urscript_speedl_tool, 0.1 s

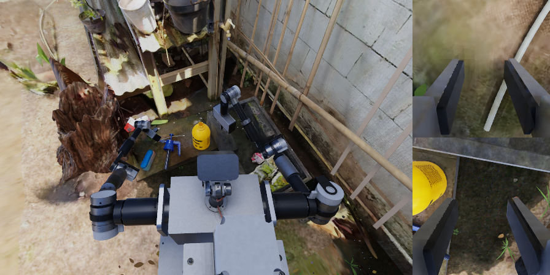R 104 1081 727, 5 100 4, 57 0 -82, 32. L -376 1418 891, 22 94 27, 77 0 -63, 26. Camera 1450, 0 85 53, 100 0 0

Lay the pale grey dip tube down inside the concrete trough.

speedl(in_tool([0.000, 0.000, 0.000, 0.00, 0.00, 0.00]), a=5) # right
rq_move(159) # right
speedl(in_tool([-0.015, 0.009, -0.007, -0.02, -0.06, 0.18]), a=5) # left
rq_move(178) # left
